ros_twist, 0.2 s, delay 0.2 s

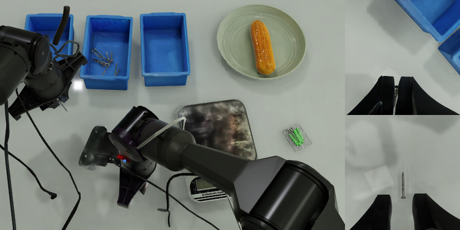R 258 19 18, 0 0 -100, 94 -33 0, 19. L 388 169 86, 13 -5 -99, 66 -74 12, 2. Camera -1 -2 856, 42 -5 -91, -3 -100 4

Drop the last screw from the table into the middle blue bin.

right_twist: {linear: {x: -0.002, y: 0.003, z: -0.021}, angular: {x: -0.01, y: 0.01, z: 0.01}}
right_gripper: {position: 0.003}
left_twist: {linear: {x: 0.197, y: -0.132, z: 0.020}, angular: {x: 0.01, y: -0.43, z: -0.67}}
left_gripper: {position: 0.000}
